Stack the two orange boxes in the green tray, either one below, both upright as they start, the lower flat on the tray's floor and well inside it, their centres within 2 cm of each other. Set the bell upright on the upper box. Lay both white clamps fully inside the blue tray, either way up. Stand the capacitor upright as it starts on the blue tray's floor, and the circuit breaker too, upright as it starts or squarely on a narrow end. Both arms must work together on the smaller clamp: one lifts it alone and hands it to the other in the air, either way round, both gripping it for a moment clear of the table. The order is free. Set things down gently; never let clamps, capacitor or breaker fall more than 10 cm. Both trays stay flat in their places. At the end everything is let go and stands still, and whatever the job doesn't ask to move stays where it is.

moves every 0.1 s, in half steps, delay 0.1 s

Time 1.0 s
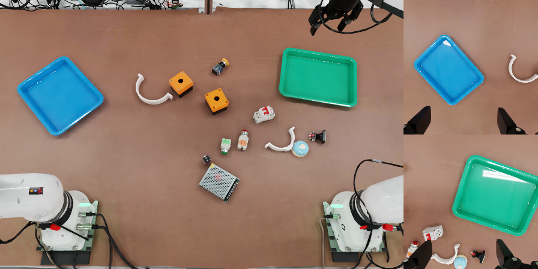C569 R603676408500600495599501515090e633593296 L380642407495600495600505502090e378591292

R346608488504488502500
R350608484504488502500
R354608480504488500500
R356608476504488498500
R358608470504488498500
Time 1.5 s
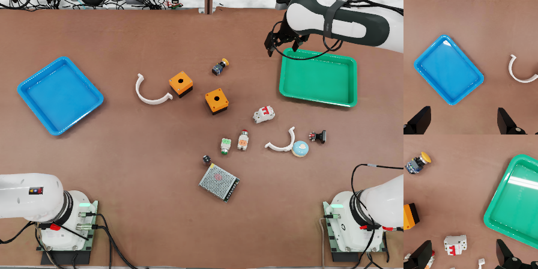C569 R569699404499600496597502525090e625597305 L380642407495600495600505502090e378591292

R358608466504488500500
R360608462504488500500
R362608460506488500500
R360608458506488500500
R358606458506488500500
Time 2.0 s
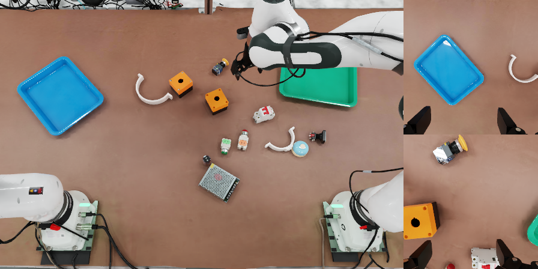C569 R542721394500600497594501535090e615604313 L380642407495600495600505502090e378591292

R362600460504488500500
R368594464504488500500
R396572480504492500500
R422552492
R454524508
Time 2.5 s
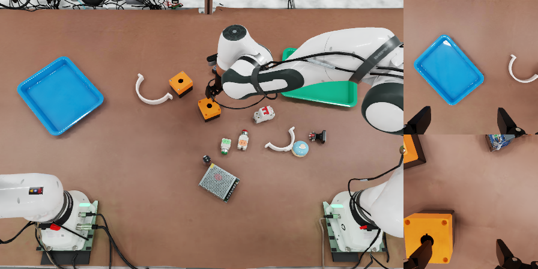C569 R521739383500600498590500543090e604614319 L380642407495600495600505502090e378591292

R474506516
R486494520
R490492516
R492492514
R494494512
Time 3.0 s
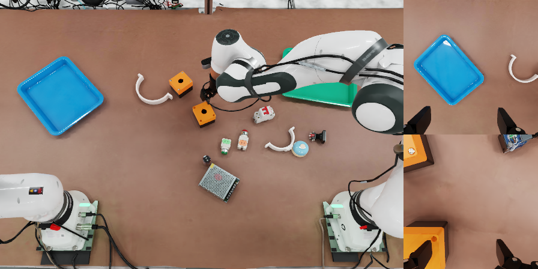C569 R516742383500600499590501543090e601617321 L380642407495600495600505502090e378591292

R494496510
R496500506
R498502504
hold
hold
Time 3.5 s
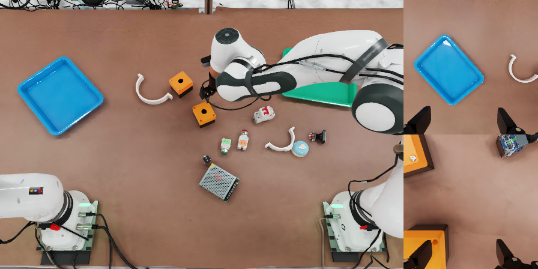C569 R516742384500600500591500543090e601617321 L380642407495600495600505502090e378591292

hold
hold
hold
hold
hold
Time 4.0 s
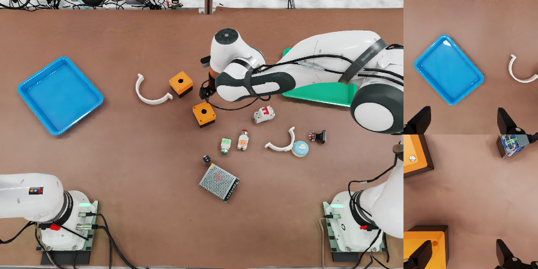C569 R515742384500600500590500543090e600618321 L380642407495600495600505502090e378591292

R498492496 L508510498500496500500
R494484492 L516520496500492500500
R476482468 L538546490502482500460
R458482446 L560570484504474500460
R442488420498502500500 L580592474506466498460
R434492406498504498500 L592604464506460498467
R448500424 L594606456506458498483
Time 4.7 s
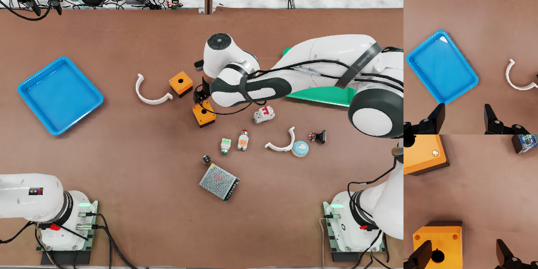C569 R508741378499600501591500542090e598618319 L387653407495600494599506515053e379591292

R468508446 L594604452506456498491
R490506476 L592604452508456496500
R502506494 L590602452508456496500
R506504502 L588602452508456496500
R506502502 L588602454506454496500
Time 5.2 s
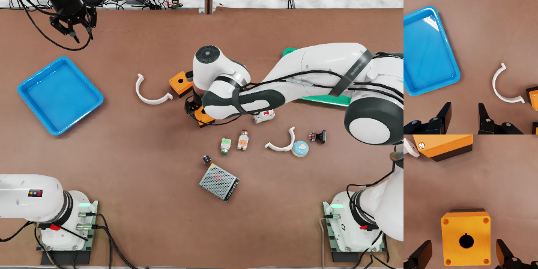C569 R502742369500600500591500541090e594618316 L405674401496600496591505541040e381590288

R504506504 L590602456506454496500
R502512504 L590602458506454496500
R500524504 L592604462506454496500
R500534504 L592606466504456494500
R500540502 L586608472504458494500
